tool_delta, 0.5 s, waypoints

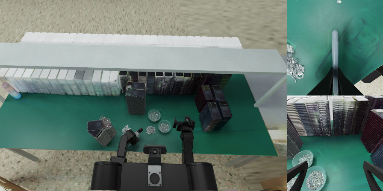R 294 1089 541, 3 37 93, 100 1 -3, 99. L -68 1323 458, 8 99 8, 69 0 -73, 7. Camera 1356, 1 82 57, 100 -1 0

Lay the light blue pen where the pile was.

L495498516500499501493
